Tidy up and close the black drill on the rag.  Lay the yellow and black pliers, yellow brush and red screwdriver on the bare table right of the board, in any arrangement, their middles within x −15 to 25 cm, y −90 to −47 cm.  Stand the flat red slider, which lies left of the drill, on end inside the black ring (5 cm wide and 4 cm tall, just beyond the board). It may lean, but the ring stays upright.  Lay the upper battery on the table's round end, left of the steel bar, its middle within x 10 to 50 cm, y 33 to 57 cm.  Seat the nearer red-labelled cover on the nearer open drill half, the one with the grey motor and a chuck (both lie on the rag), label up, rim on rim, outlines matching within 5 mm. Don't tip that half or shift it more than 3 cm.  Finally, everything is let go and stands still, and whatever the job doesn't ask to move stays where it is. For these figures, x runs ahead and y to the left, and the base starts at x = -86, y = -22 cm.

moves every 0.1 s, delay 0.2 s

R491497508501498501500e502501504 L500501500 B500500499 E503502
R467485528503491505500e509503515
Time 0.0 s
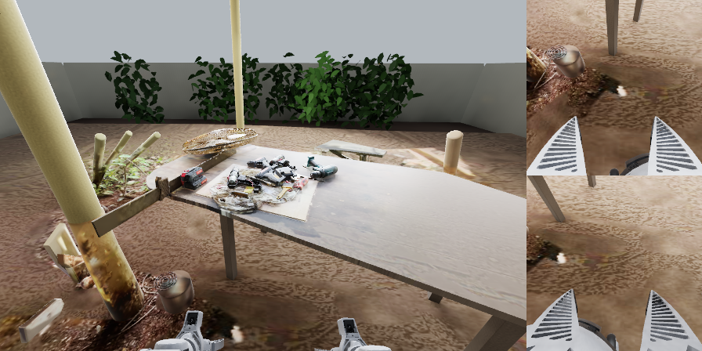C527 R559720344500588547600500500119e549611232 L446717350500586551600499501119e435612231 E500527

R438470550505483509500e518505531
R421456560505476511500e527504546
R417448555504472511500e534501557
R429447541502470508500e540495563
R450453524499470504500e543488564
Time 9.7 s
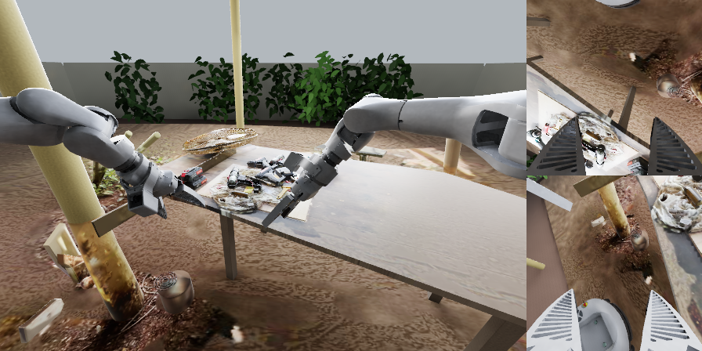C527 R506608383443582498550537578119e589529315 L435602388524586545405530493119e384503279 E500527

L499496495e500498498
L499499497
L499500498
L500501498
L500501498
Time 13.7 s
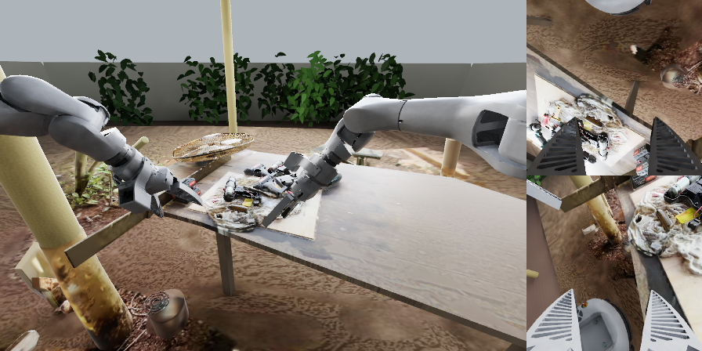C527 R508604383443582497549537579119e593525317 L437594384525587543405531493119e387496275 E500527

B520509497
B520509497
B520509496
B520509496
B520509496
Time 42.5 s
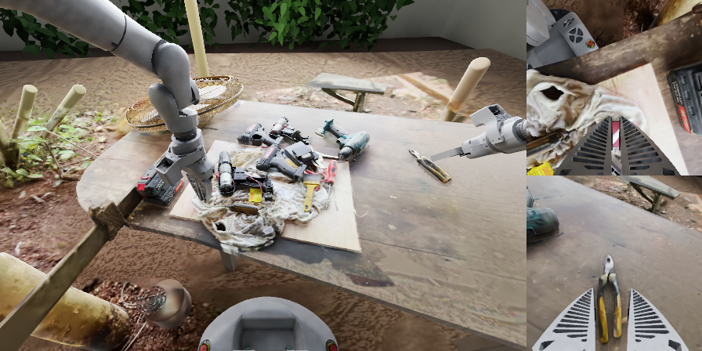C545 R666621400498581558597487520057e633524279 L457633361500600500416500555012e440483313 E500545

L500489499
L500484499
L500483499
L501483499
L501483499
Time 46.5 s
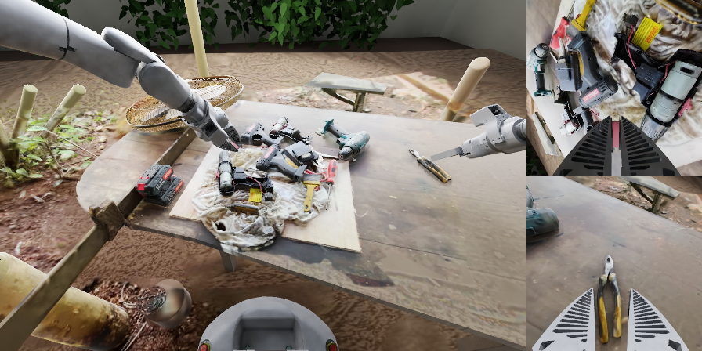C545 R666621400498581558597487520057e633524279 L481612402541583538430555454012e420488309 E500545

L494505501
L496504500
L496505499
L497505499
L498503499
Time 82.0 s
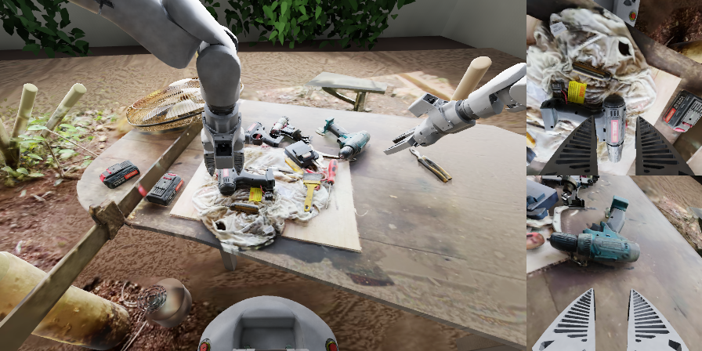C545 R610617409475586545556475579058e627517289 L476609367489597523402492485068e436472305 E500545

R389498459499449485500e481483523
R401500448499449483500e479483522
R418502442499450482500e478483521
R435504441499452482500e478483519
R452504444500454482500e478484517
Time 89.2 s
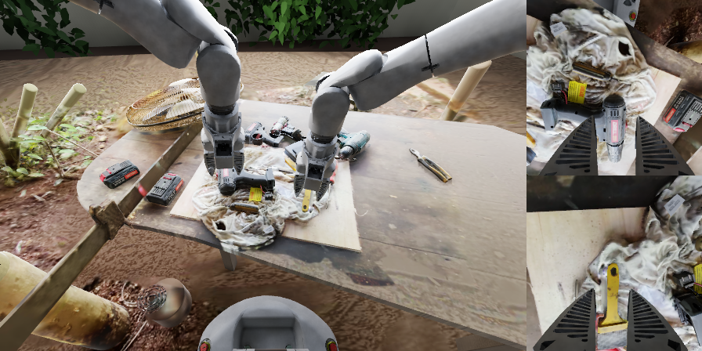C545 R540631361503599510404500527055e602507313 L476609367489597523402492485068e436472305 E500545

R500506500
R501504500501500500492
R501503501501499500492
R500503500500499500484
R500502500500500500484
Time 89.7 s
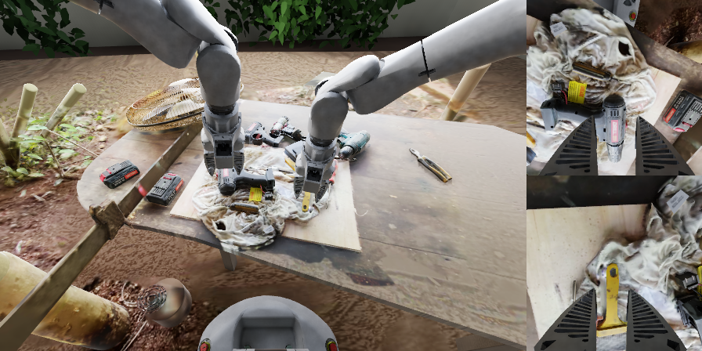C545 R540632361503599510404500527050e602508313 L476609367489597523402492485068e436472305 E500545

R500502500500500500484
R500502499500500500484
R500502500500500500484
R500501500500500500484
R500501500500500500492
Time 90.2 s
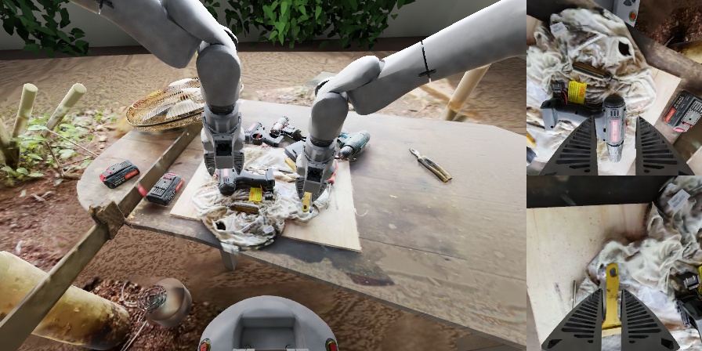C545 R540633361503599511404500527030e602508313 L476609367489597523402492485068e436472305 E500545

R500501500500500500492
R500495500500500500492
R500489500
R500485500
R500483500
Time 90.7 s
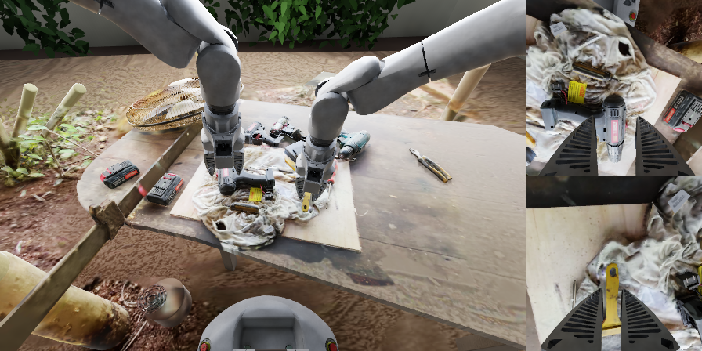C545 R540632361503599511404500527030e602507313 L476609367489597523402492485068e436472305 E500545

R499482500
R498482500
R498481500
R499481500
R499482500
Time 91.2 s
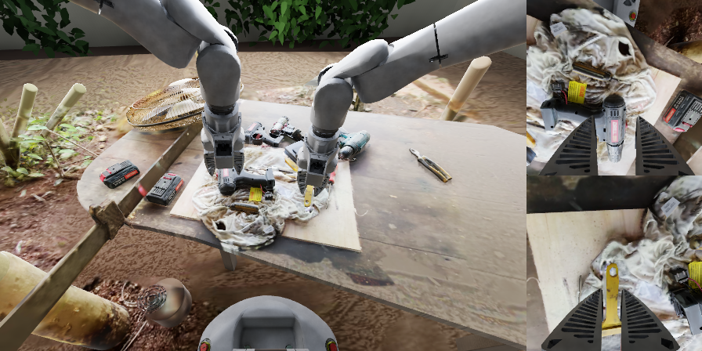C545 R540625361503599511404500527030e603504311 L476609367489597523402492485068e436472305 E500545

R499482500
R499481500
R499482500
R498488500
R498494500
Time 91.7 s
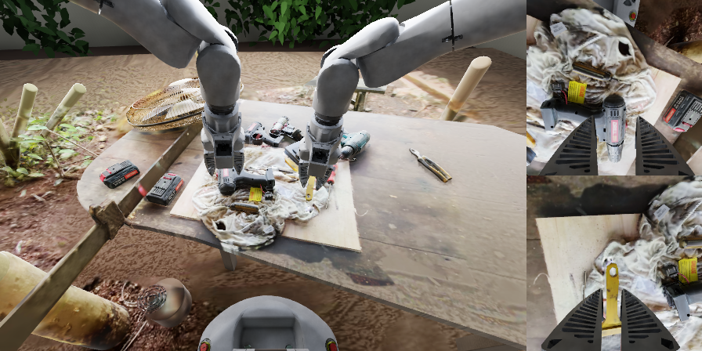C545 R541617361503599511404500527030e604501310 L476609367489597523402492485068e436472305 E500545

R499497499
R499497499
R499497499
R499497499
R499498500
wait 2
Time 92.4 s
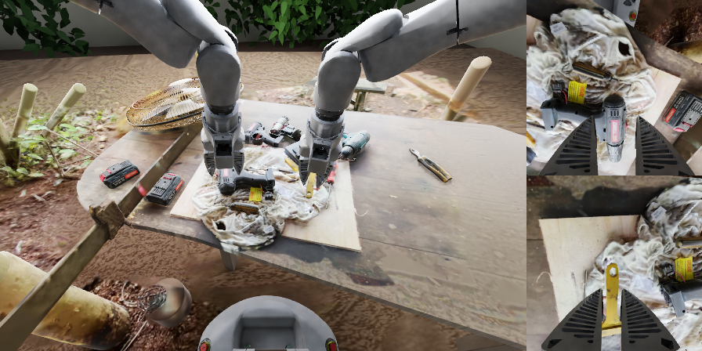C545 R540616361503599511404500527030e604500309 L476609367489597523402492485068e436472305 E500545

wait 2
R504500506e502501499
R518499522502501502490e510503495
R540499541505503503490e520506488
R567500552507504503490e528510482
R591501551507505503490e533513476
R613506537504507501490e535515472
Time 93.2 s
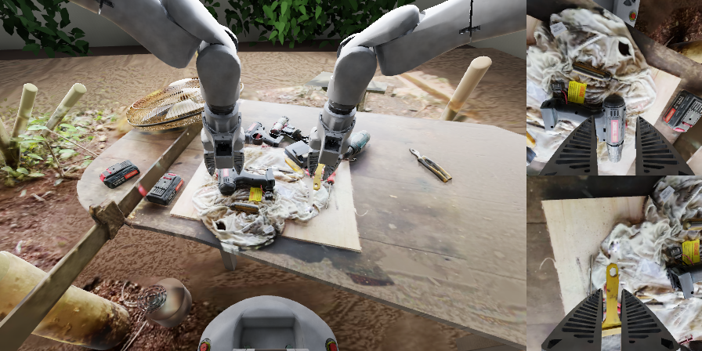C545 R554615374500599516404496529030e610502305 L476609367489597523402492485068e436472305 E500545

R626511515501508500490e533518470
R630517490498508499490e531519468
R623520467495508499490e527518468
R604520454493508499490e521517472
R578517454493507500490e515514478
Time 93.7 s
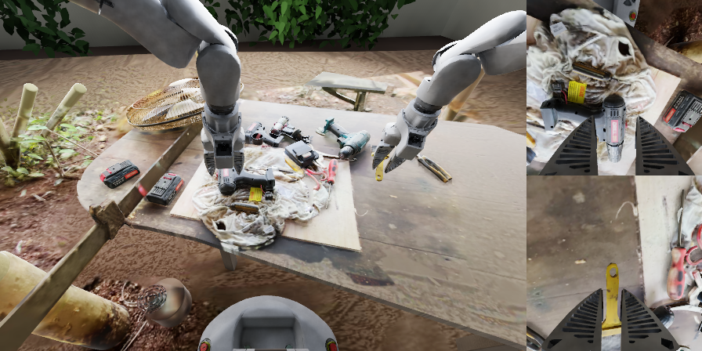C545 R614622378503599516408496540030e624509292 L476609367489597523402492485068e436472305 E500546

R547512467495505500490e509509486
R520506485498502500490e504504494
R505502496
R503501499
R503501499
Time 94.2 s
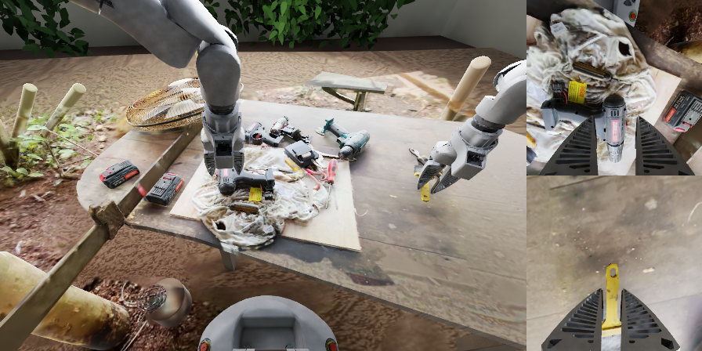C545 R635626365504600509411499546030e630514285 L476609367489597523402492485068e436472305 E500546

R503502499
R503502499
R502502499
R501501499
hold
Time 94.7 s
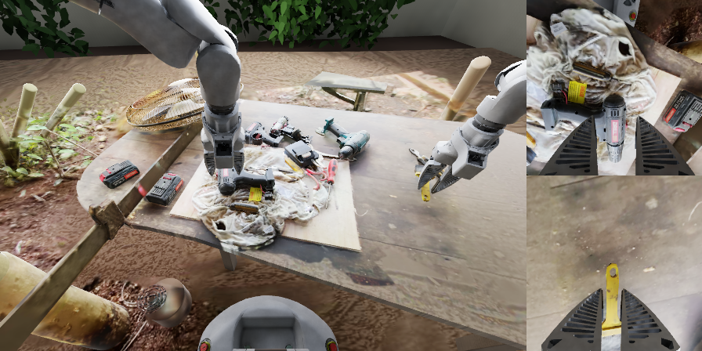C545 R635626365504599509411499546030e630514285 L476609367489597523402492485068e436472305 E500546

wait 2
R500507500
R499513500
R499516500
R499516501
R498515502
R498510502
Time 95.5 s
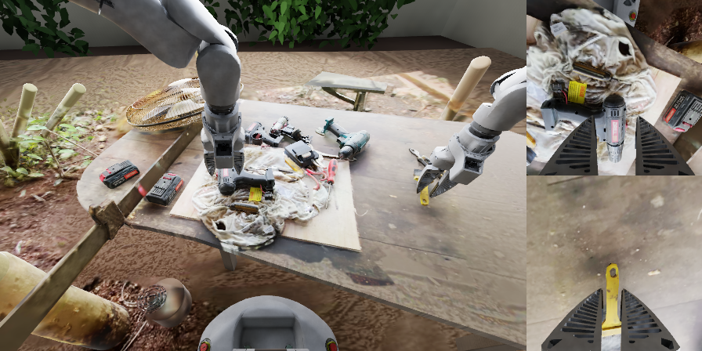C545 R636631364504600509411500546030e629515285 L476609367489597523402492485068e436472305 E500546

R499507502
R499506503
R499503503500500500515
R500501503500500500515
R499500502501500500512
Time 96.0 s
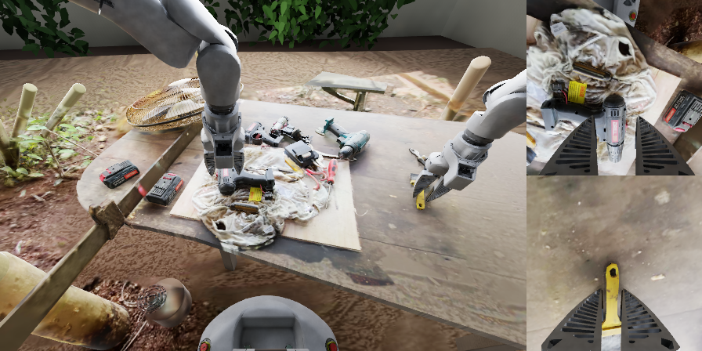C545 R636635364504600508411500546032e629517286 L476609367489597523402492485068e436472305 E500546

R498500501
R499499502
R501498503
R501499502
R500493501500501500492
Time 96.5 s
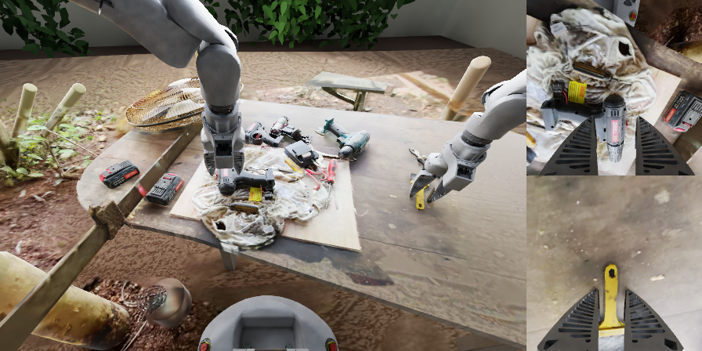C545 R635636364504600509411499546043e629517286 L476609367489597523402492485068e436472305 E500546

R500487501500501500492
R498485501500500501484
R498485500500500501488
R498485499500500500493
R498485499
R497485499
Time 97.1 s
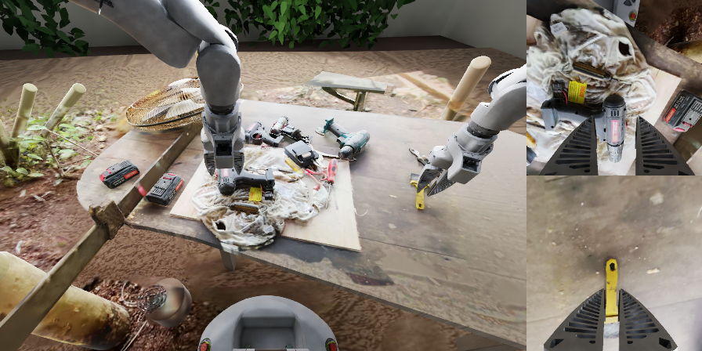C545 R636629365505599509411500546022e629515285 L476609367489597523402492485068e436472305 E500546

R497485499
R498490498
R498496498
R498500498
R497501498
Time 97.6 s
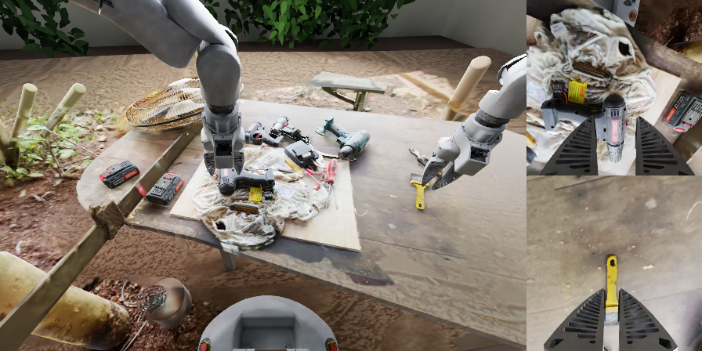C545 R636623365505599510411500546022e630512284 L476609367489597523402492485068e436472305 E500546

R497501498
R497501498
R499501498
hold
hold
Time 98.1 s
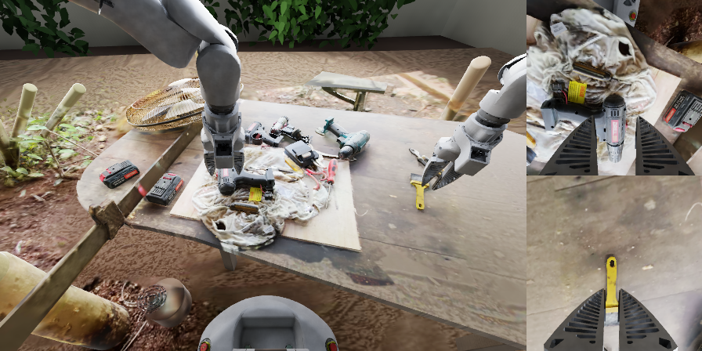C545 R635623365505599509411500546022e629512285 L476609367489597523402492485068e436472305 E500546

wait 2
R491498506e497499505
R467494521501497501500e491494515
R434490536502494501500e482490528
R405491538501493500500e473487537
R385496525498492501500e465488542
R379503506494491501500e460492543
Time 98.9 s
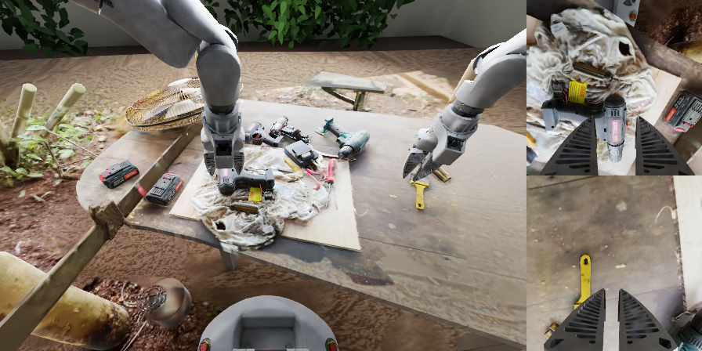C545 R612619376502599511409497541022e623509293 L476609367489597523402492485068e436472305 E500546

R388509487492492500500e460496538
R410512477492494500500e465499529
R445510479494496500500e477500518
R478506491498498499500e489501508
R495503499
